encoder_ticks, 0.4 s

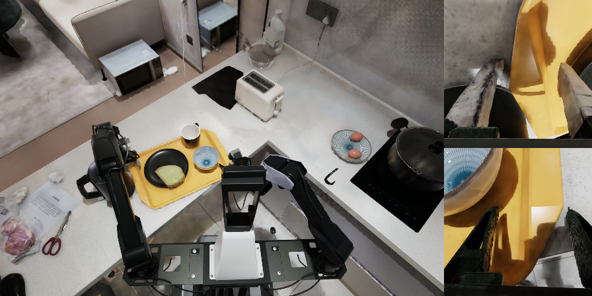R joints 45 139 -56 -61 -14 12, 402 21 24, 73 46 -50, 43 -88 -18, 59. L joints 22 142 -118 66 -13 13, 394 450 21, -8 -23 -97, 17 -96 21, 55. Camera -181 44 1049, 55 0 -84, -1 -100 -1
2556,3629,1414,1359,1891,2189,59,2293,3668,707,2799,1897,2195,55

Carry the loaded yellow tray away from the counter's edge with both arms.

2547,3626,1418,1359,1895,2184,0,2292,3667,707,2800,1892,2195,0
